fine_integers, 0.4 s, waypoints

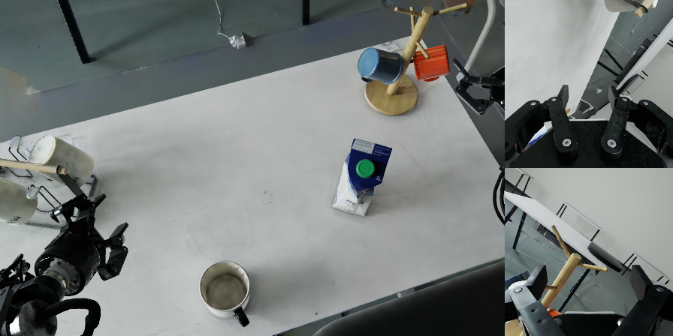R 522 -454 338, 98 19 5, 13 -81 57, 89. L 433 221 221, 71 -36 -60, 70 32 64, 59. Camera 92 70 963, 43 -12 -89, -27 -96 0
52200,-45372,33753,18239,7762,20323,8880,43264,22119,22123,14290,17086,2475,5888

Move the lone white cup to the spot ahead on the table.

52200,-45372,33753,18239,7762,20323,8880,35319,11735,16519,14097,20403,-2560,4372
